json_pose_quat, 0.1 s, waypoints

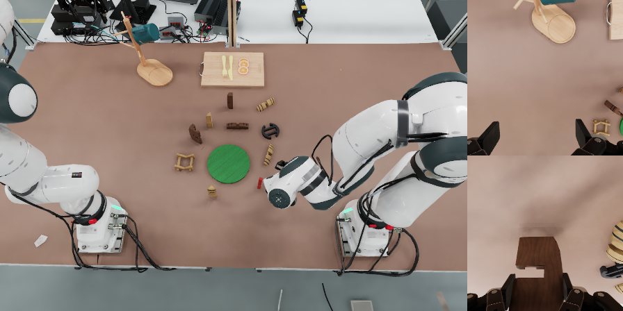R 188 -270 78, 62 -34 -71, 49 87 1, 60. L 534 473 496, -4 2 -100, -4 -100 -2, 90. Camera -281 -27 1123, 44 2 -90, 2 -100 -1
{"right": {"position": [0.188, -0.270, 0.078], "rotation": [0.370, 0.233, 0.894, -0.093], "gripper": 0.060}, "left": {"position": [0.534, 0.473, 0.496], "rotation": [0.012, -1.000, 0.019, 0.018], "gripper": 0.090}}

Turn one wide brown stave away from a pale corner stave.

{"right": {"position": [0.188, -0.270, 0.070], "rotation": [0.377, 0.232, 0.891, -0.096], "gripper": 0.021}}
